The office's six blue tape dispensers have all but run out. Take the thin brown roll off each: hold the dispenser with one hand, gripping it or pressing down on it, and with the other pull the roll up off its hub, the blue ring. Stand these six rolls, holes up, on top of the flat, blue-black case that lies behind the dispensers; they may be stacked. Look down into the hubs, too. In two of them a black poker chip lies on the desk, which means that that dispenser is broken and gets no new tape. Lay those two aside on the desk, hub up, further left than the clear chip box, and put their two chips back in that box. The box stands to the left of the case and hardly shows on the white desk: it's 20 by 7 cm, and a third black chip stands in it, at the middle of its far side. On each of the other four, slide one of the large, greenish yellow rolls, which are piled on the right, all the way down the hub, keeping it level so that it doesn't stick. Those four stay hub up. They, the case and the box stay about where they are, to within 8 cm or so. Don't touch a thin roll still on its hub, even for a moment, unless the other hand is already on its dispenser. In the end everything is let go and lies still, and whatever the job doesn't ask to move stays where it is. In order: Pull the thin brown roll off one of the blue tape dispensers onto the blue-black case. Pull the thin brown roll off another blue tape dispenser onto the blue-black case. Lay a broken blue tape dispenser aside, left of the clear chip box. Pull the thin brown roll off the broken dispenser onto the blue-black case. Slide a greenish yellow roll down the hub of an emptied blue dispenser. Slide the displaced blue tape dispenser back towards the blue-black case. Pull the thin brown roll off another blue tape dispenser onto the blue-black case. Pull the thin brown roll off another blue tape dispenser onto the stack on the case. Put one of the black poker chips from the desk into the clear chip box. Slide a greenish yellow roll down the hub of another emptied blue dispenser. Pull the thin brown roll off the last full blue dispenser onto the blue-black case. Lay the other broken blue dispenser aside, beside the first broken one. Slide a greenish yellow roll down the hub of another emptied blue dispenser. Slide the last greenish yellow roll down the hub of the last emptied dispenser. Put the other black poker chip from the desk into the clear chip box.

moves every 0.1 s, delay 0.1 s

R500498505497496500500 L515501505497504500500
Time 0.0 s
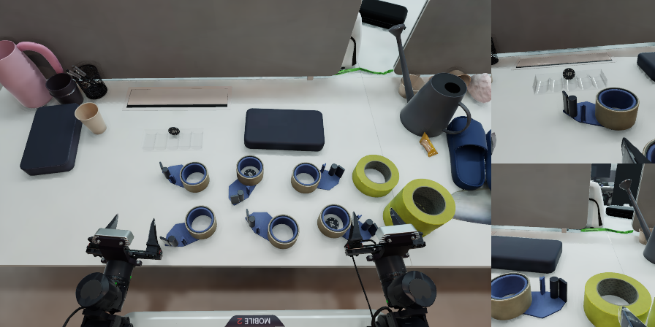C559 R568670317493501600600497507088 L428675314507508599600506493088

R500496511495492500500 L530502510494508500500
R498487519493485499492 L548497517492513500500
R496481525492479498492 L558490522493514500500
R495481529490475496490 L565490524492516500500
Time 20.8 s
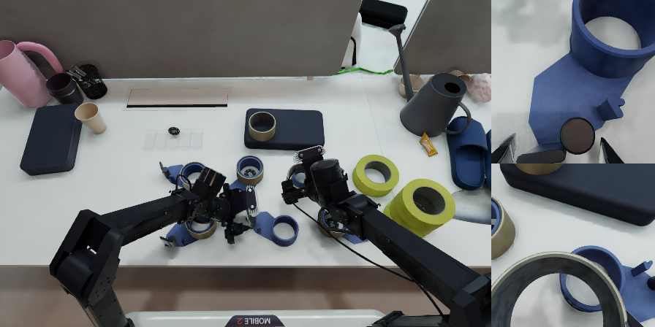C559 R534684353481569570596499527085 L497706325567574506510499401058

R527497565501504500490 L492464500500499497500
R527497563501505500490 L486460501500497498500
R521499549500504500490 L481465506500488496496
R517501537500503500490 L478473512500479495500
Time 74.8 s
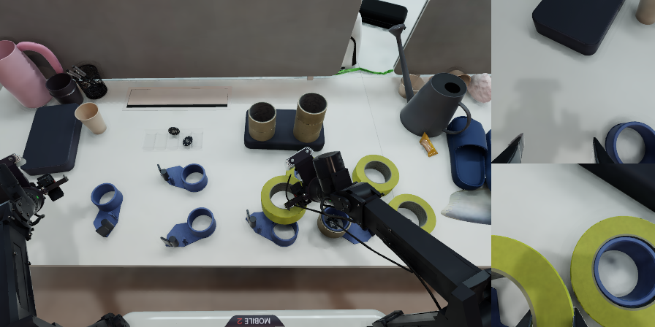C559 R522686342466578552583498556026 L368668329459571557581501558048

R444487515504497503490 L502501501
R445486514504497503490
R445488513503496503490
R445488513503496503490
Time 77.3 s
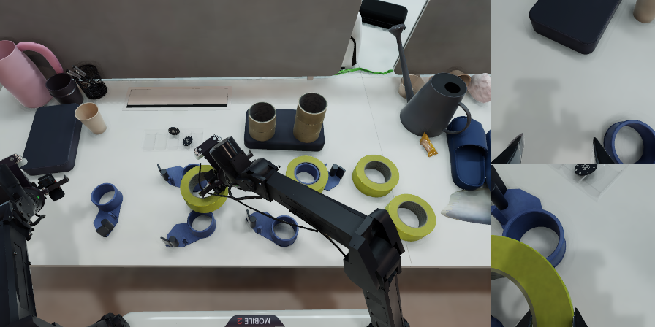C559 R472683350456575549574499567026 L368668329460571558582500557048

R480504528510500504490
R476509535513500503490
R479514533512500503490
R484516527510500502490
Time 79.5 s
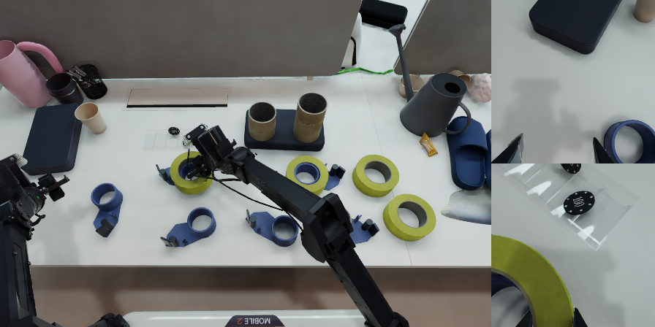C559 R460697369454573551574500567026 L368668329460571558582500557048

R501505499
R501503499
R501502499
hold
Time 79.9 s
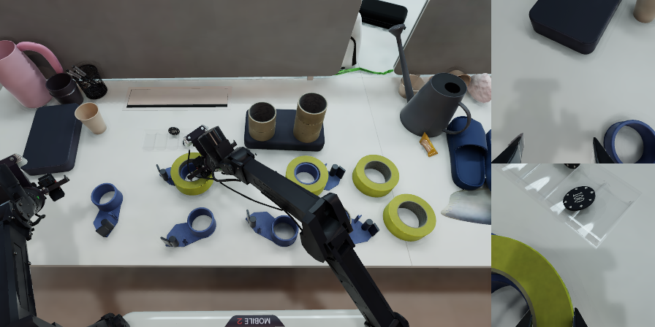C559 R460698369454573550574501567026 L368668329460571558582500557048

hold
R500501499500500499517 L520502497500506500500
R500501500500500500517 L540505495501512500500
R501502500500500499513 L557506494502517501506
R503505498 L561507493502518501506
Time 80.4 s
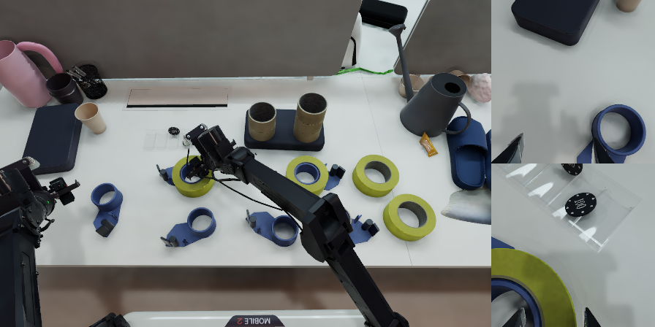C559 R459696370452572550574501567042 L381669327467571563588500547050

R507495495 L565506493503519501507
R509485492 L567507492503519501500
R526480484 L568508491502519501506
R543482477501499499500 L567508491502518501500
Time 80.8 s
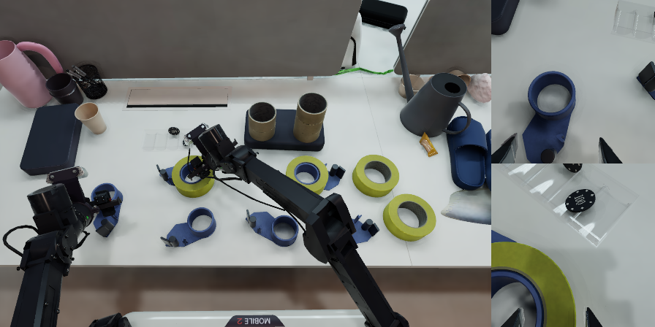C559 R463693366454574549574501567042 L408672325485568572598500520058

R555488475 L567509490502518500505
R559490476502498500500 L566509491503517500500
R560493474502497500500 L566508492503517500505
R559494473502497500500 L566506493504517499500
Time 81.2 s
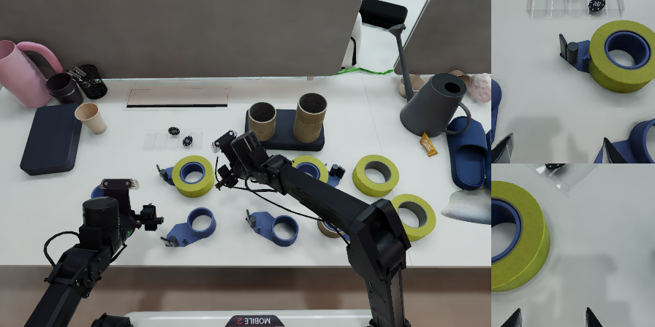C559 R487689355454574549573501568042 L435675322506566575600501492064

R559494472502497500500 L566506493504517499506
R559495472501497500500 L567506494504517499500
R559496471501497500500 L567506494504516499506
R559497471501496500500 L567506494504517498500
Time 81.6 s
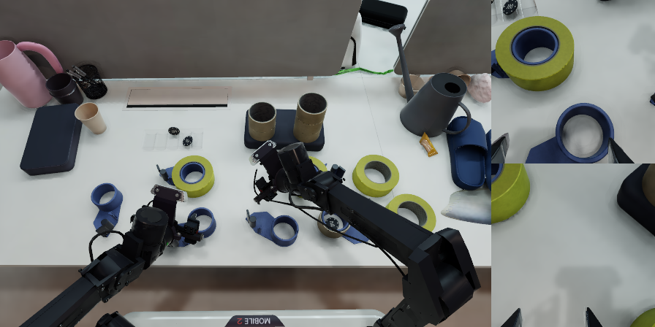C559 R510686345452573549573501569042 L462679319526564572594501466070

R559497470501496499500 L568505494504517497505
R560499468500496499500 L570502495504518497500
R560500467499496499500 L571501495505518496506
R559501466498495499500 L571502494504519496500
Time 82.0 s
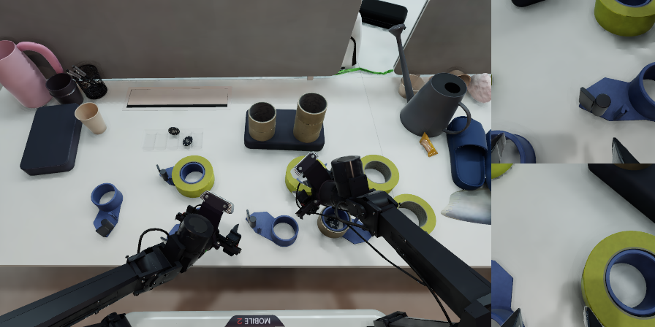C559 R534682335451571550572500570042 L488683316544562565583501444076

R558501465498495499500 L572502493504520496506
R557502464497495499500 L573502493504520496500
R557502464497494499500 L569502493504519496505
R556502463498494500500 L565502492503519496500
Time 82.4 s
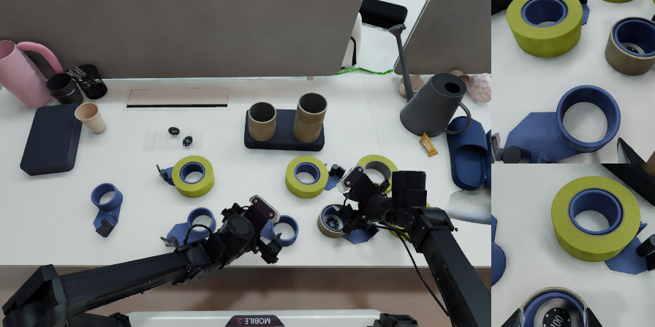C559 R559681324451572549571500570042 L515686313561559553566500425083

R552499465499493501500 L559501493502517497500
R548497467499493501500 L555501493502516497500
R540498470499493502500 L532499496502509498500
R534498473500494502500 L512498498501504498500
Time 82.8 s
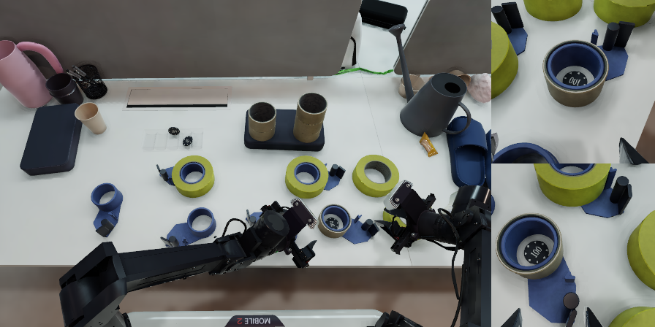C559 R581680314451573548569499572042 L534688311571557541550500414084

R516499483500495503500 L502496501
R501499492500496503500 L501497501
R494499497500498503500 L501497501
R495499499499499503500 L501497501
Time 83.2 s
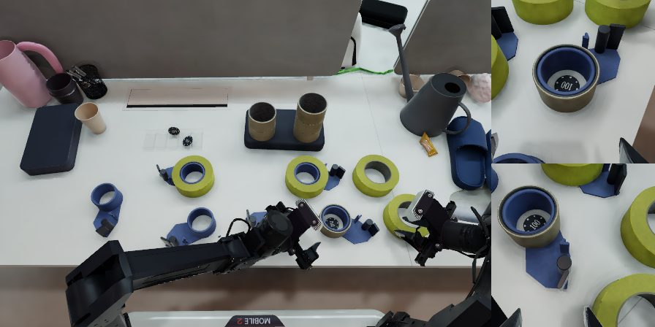C559 R586679310450573546566498575042 L535687311572556541550500413084

R495500499499499504500 L500498501
R496500498499499504500
R497500498
R498500499
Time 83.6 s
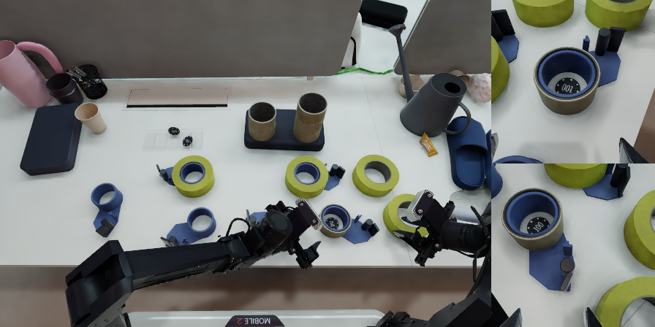C559 R585679310448572546566500576042 L535687312572556541550500413084

hold
hold
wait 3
R497508504
R495516508
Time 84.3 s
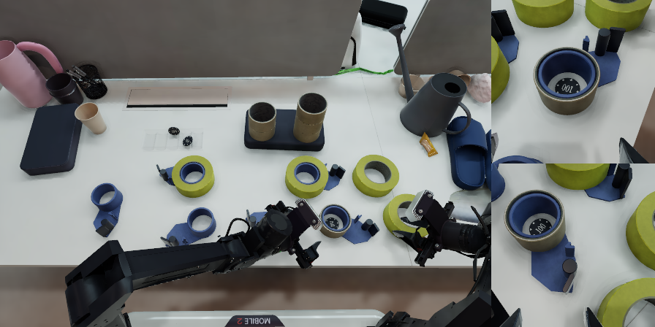C559 R584680310447572545565501576042 L535687312572556541550500413084

R492528515
R491535520500500499500
R491535520
R493532518
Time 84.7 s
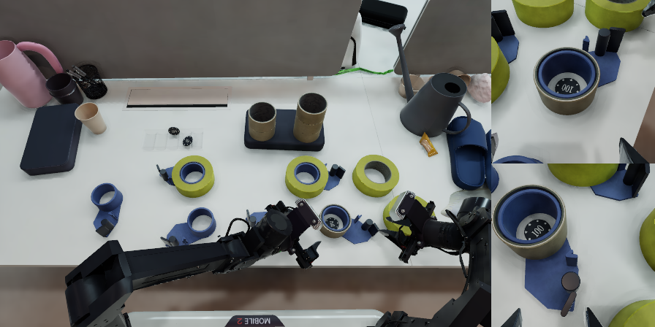C559 R579691315445571543563502577042 L535687312572556541550500413084

R494527514
R495524512
R496520510
R497519508
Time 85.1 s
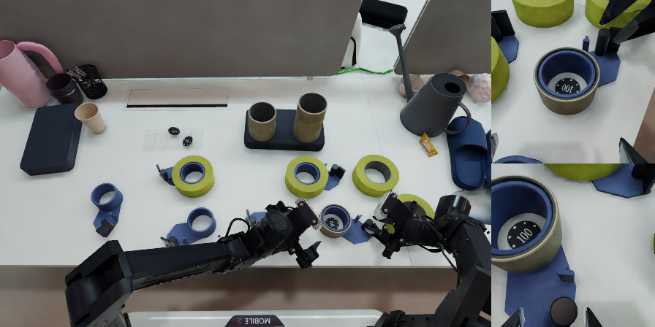C559 R576700319445571544563502577042 L535687312572556541550500413084

R500511505501501498467
R502505503500501498467
R503502502500501498479
R502502501500501499491
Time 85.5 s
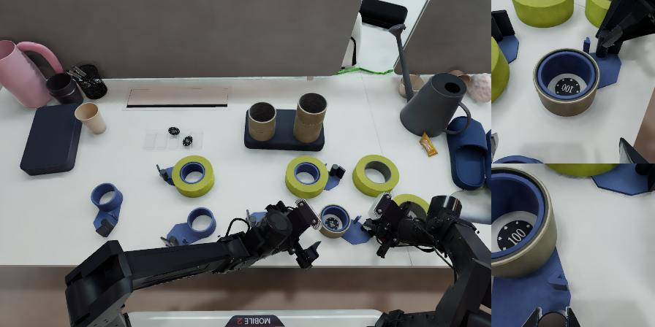C559 R575703320445571544564501577019 L535687312572556541550500413084

R503502501500501499490
R502502501500501499490
R502502500
R502502500
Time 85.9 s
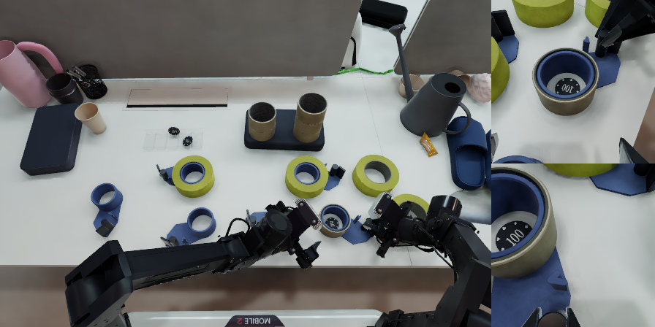C559 R575703320446571545564500577019 L535687312572556541550500413084

R502502499
R502502499
R502502499
R502502499
R502502499
R501501499
R501501499
L508507504
L514513508
L523523513
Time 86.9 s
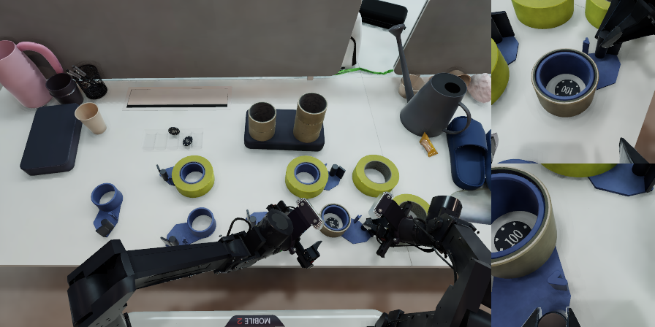C559 R575703320446571545564500577019 L537689313572556541550500413084

L528527515
L531528517
L532528517
L530522516
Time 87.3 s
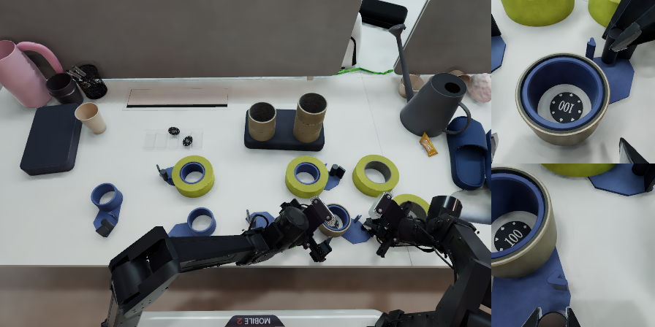C559 R575703320446571545564500577019 L548699319572556541550500413084

L527517514
L522509511
L516507509
L508506505
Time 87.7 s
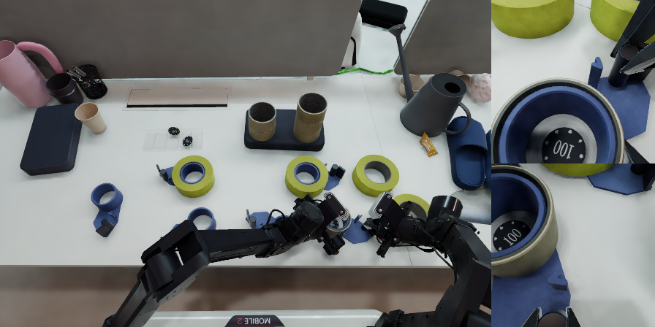C559 R575703320446571545565500576019 L557703324573555541550499413085

L502505502
L500504501500500502485
L500504501500500501485
L500504501500500501486
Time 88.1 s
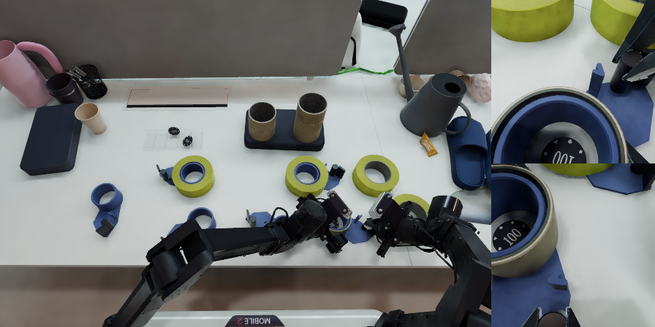C559 R575703320446571545565500576019 L557703324573555541549500413085

L500503501500499501486
L500503501500499501486
L499493500
L499482500
L499468500
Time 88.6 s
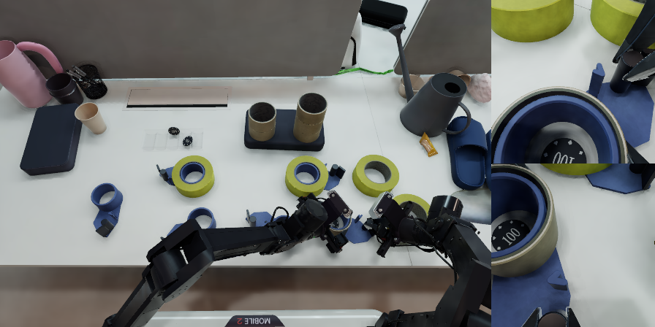C559 R576703320447571545565500576019 L557703324572557540549500413085

L500456500
L496450505
L491451509501497499490
R500501500500500500526 L474460525501493499490
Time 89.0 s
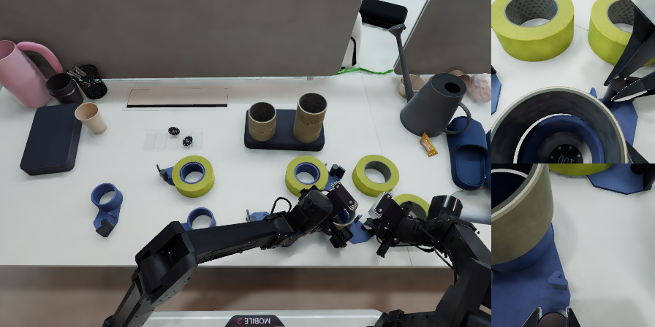C559 R575703320446571545564500576019 L557688325571557541550500413085

R500501500499500500526 L460469539500489499490
R498497503502499502518 L451476549500487500490
R498492507504499502500 L451478546500487500490
R501483504504499502500 L453477543500488499490
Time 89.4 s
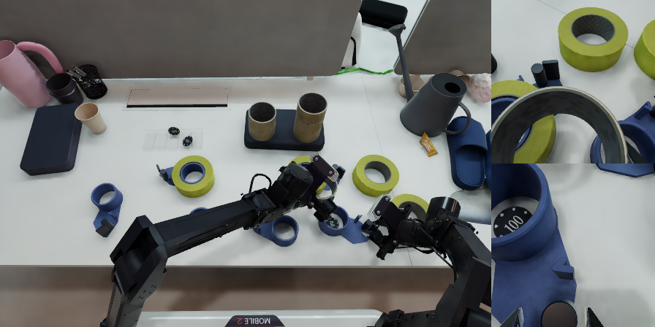C559 R576705319448574543565502576043 L539679343564557552563501423085

R504476500503500501500 L454476542500488499490
R510467494502502501500 L454477543500488499490
R514462491500503501500 L454475543500488499490
R530466489498512499500 L455473543501488498490
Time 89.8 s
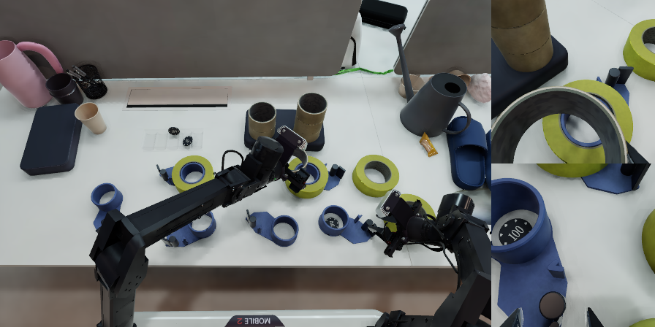C559 R580694318449573546567500574043 L521673359554557562575501434085

R544474488496520498500 L455473543501489498490
R553480488495526497506 L457475541500489498490
R555481489494527497506 L459477538500490499490
R552482490494526498506 L467486530499492499490
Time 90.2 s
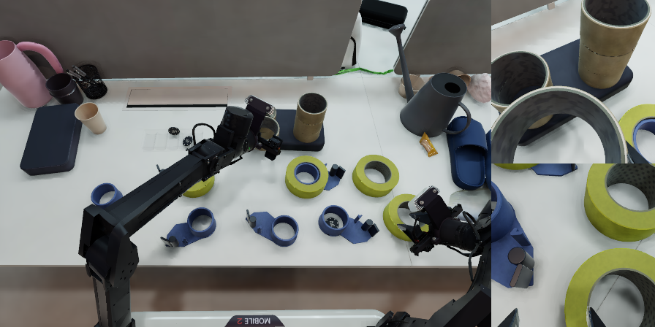C559 R599685315467577555585499552048 L503664376544555571585501447085

R549484491494525499500 L475490523499494499490
R537489492495520500500 L489494511499497499490
R528491494496515500500 L498495502
R515495497497508500500 L502497498
